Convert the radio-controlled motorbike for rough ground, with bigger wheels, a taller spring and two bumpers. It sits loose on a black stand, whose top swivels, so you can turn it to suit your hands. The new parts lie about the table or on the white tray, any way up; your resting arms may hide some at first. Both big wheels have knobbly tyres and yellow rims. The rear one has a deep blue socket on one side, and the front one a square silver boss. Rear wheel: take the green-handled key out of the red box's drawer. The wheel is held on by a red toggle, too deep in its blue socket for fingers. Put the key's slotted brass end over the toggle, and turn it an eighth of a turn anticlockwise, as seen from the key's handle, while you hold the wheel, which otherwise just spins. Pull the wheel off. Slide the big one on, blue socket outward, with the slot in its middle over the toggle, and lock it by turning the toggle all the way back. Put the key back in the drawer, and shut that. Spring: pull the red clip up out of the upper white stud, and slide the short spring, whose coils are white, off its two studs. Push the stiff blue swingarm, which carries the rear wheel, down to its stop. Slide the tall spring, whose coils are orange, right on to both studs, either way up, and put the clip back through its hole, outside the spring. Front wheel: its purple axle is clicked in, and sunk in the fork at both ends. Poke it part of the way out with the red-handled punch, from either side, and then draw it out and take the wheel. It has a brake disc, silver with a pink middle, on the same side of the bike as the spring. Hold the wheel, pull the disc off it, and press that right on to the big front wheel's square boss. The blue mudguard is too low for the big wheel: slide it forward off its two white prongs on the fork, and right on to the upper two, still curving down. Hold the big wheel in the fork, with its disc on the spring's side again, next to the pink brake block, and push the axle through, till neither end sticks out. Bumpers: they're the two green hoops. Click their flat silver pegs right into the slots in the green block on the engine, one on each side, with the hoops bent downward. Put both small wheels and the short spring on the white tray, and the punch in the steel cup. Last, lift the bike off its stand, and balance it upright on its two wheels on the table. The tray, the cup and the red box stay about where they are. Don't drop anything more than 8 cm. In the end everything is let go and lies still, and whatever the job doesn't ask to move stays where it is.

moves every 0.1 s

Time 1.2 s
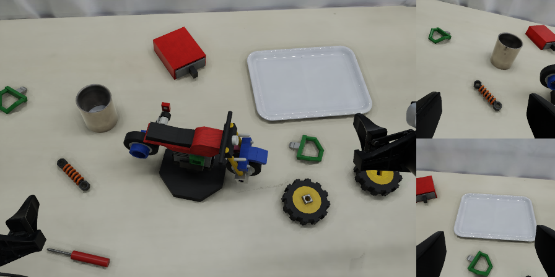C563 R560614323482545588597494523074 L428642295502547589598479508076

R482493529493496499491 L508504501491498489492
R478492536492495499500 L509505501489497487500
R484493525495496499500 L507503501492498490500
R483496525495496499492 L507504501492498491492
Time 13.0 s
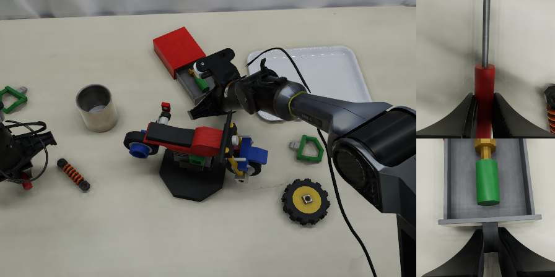C563 R504681370471584547585500553012 L414678322499600498586501551015

R501503498 L499511505
R501502498 L499512505
R502503498 L498513504
R501503499 L499511504
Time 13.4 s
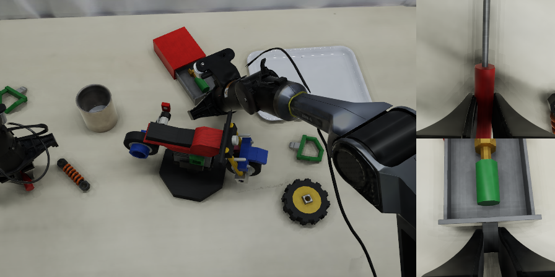C563 R504681370471584547585500553012 L414681322499600499586501550015

R501503499 L499507504
R501502498 L499505504
R502502498 L499504503
R501503499 L499504503
R501503499 L500504503
R501502498 L500504503
R501502498 L500504503
R502503498 L499504504
R501503498 L500503504
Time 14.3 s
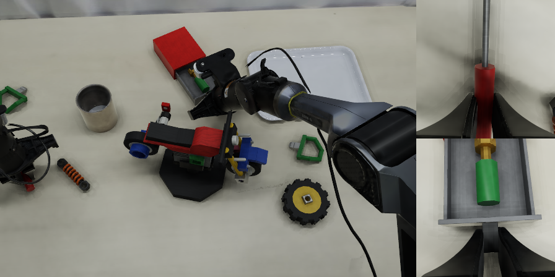C563 R504681370471583547585500553012 L414682322500600499586501551015

R501503499 L500503503
R502502498 L499502503
R501502498 L499502503
R501503498 L499502502
R502503499 L499502503
R502502498 L499502503
R501502498 L500502502
R501503498 L500502502
R501503498 L500502503
R502503498 L500502503
R501502499499500499525 L499502502501500500520
R502502499499500499525 L499502502501500500520
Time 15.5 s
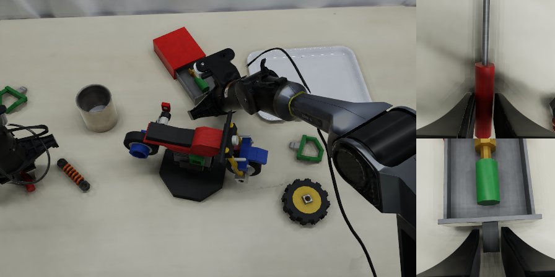C563 R504681370471583547585500553026 L414682323500600499586501551026

R501502498499500499518 L500502502501500500515
R501502498 L500502502
R501503498 L499502502
R501503498 L499502502
R501503498 L499502502
R501502498 L499502502
R501502498 L499502502
R501486500 L499487502
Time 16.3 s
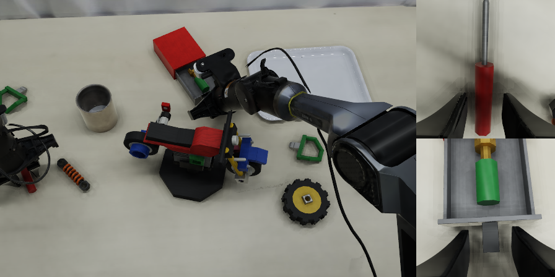C563 R504681370471584547585499553035 L414682323500600500586500551034

R500469501 L500472501
R495458509 L508468504503501498500
R490452518 L515469507506502496500
R491465515 L513480506505502496500
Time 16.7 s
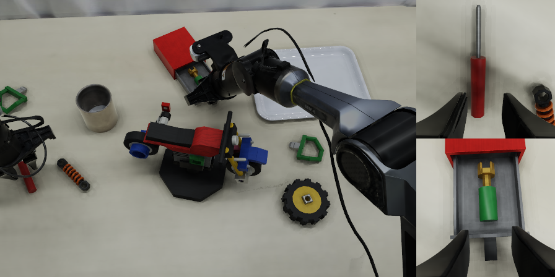C563 R501670373472584546585499553035 L416674324501600504586497550034

R493489513 L524489510509504494500
R493511512500500500500 L534495513513505492500
R495516510 L530497511512505494500
R497511505 L532496514515504494500
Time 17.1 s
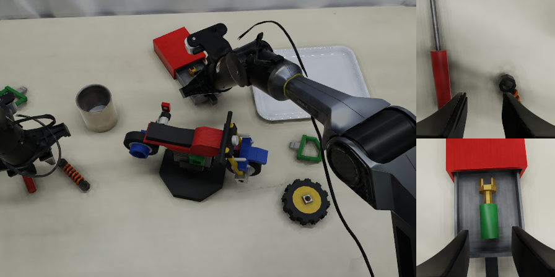C563 R500672376472584546585499553035 L424674326509599513588486545034

R498501504 L534495515518503494500
R498495504 L535494515522502495500
R498494504 L533492515524501496500
R499495503 L523491511525499500500
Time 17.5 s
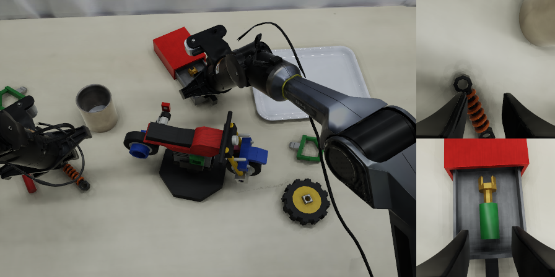C563 R500673376472585546585499553035 L435674330513593533588473539034

R499495503 L514490508525496503500
R499495503 L499490501522493508500
R499496503 L490490498519492511500
R499495503 L489491498513494510500
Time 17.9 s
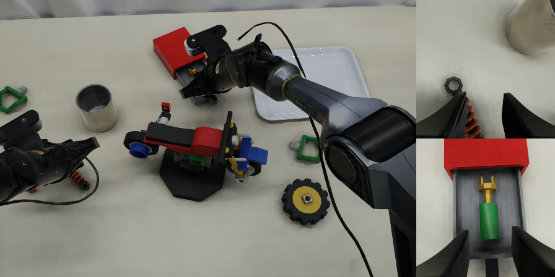C563 R500673376472585546585499553035 L436673329504585553589473538034

R499495503 L481492493510493513500
R499496503 L474493486509491515500
R499496503 L467493479507490518500
R499496503 L466493478506491518500
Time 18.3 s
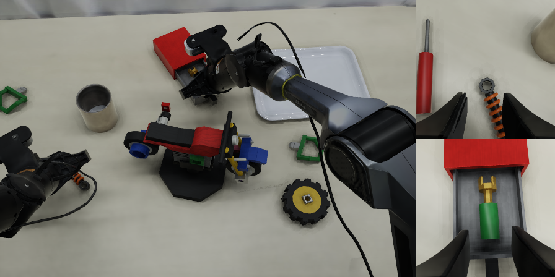C563 R500673376472585546585499553035 L428672323484579559589485544034

R498496503 L473493483504493514500
R499496503 L477495487503494512500
R499496503 L480496490502495510500
R499497502 L481497491502496509500
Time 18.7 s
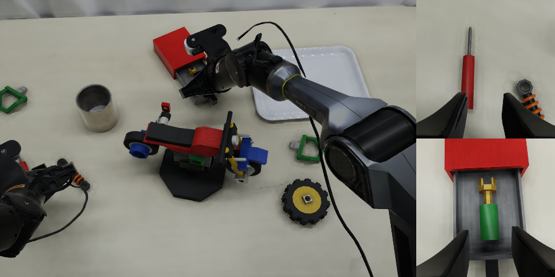C563 R499672376472584546585499553035 L421671318470576558587496550034

R499497502 L487498494501498507500
R499497502 L491500501501499504500
R499497502 L495503505
R499497502 L496505506
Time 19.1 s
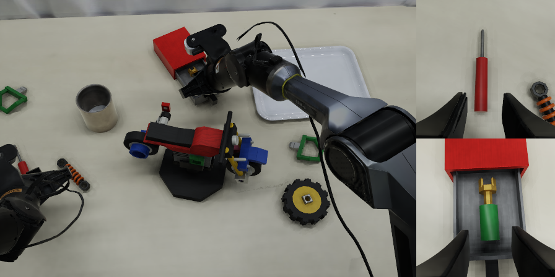C563 R499672376472584546585499553035 L418672317466574558586500550034

R499497502 L496505507
R499498502 L495505508
L495505509
L496504509
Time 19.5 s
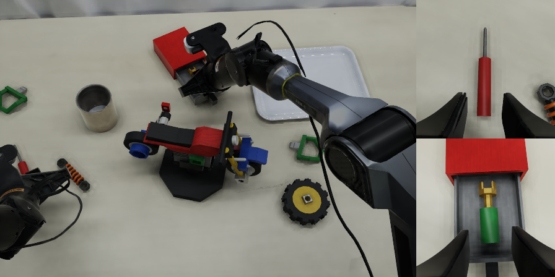C563 R499672377471584547585499553035 L417675318466575557586501550034

L498501508
L499498507
L500497506
L500497505
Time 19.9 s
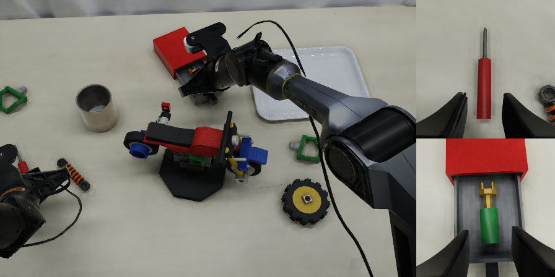C563 R499672377471584547585499553035 L416675318466575557586501550034

L500497505
L499497505
L499497505
L499497505
L500497505
L500497505
L500497505
L499497505
L499497505
R498506505 L496502510
R496510508 L493506515502499501500
R496511508 L493507516
R496511507 L494506516503500501500
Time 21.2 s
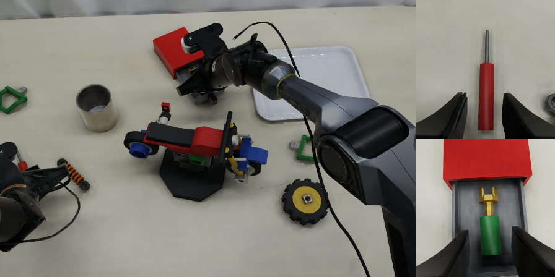C563 R497674379471583547585499553035 L414678321465575557586501551034

R497510506 L495504514503500500500
R497508505 L496504513
R498508504 L496503512
R499506502 L497502510
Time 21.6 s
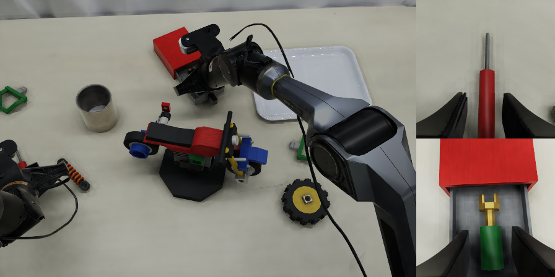C563 R496677381471583547585499553036 L413680323465575557586501551034

R500507501 L498503509
R500508500 L499505508
R500507500 L499504507
R500504500499500500464 L499501507502500500466
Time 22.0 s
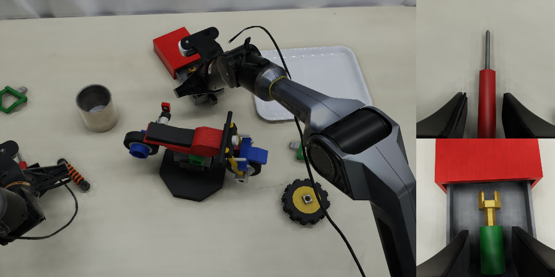C563 R496679381471584546585499553028 L413682324466575557586501551026

R500501500500500500464 L499498506502500500466
R500500500500500500480 L499497506502500501481
R500500500500500500482 L500498505502499500486
R500500500500500500482 L500497505502500500486
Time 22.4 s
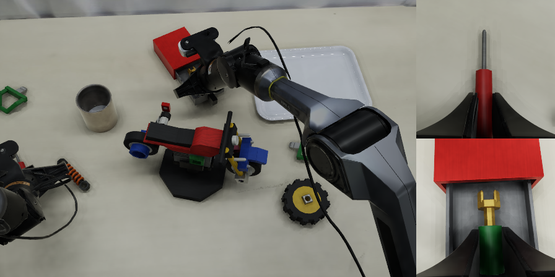C563 R496680382471584546585499553018 L412683324465574557586501551015

R500499500500500500482 L499497505502500501486
L499497505
L499497505
L499497505
L499498505
L500498505
L500499503
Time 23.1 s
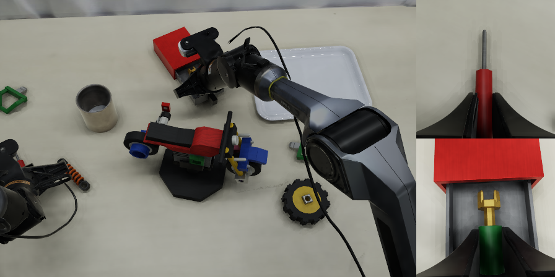C563 R496680382471584546585499553018 L412682325465574558586501551015

L500499502
L500499502
L500499502
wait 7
R501486497 L500489500
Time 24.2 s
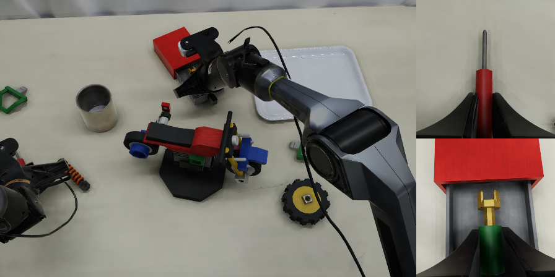C563 R496680382471584546585499553018 L412682325465573558586501551015

R503472494 L500479500
R509462496 L500472499
R515458498500501500490 L501472498
R527470500 L502482497
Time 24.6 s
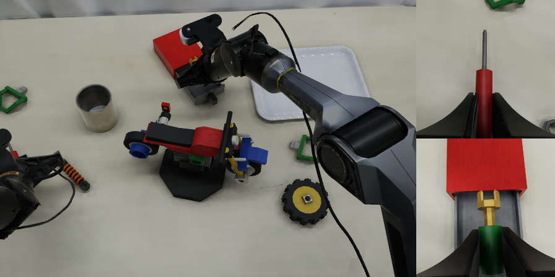C563 R498669381471583547585499553018 L412674325464572559586502551014

R539482503498502499490 L502491498
R544492504498502499490 L503497498
R547498502497502499490 L503498500
R547500500497502499490 L503498500
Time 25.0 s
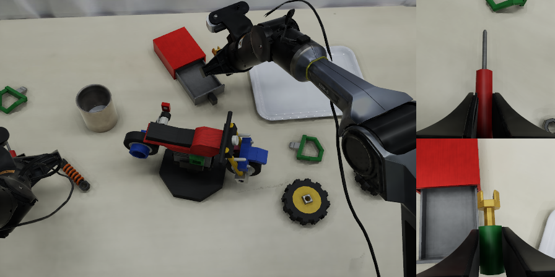C563 R511665384473584547586499551018 L412673325464573558586502551014

R546498500 L503498500
R532498499 L503498500
R531498498499501500490 L503498500
R535498497499502500490 L502499500
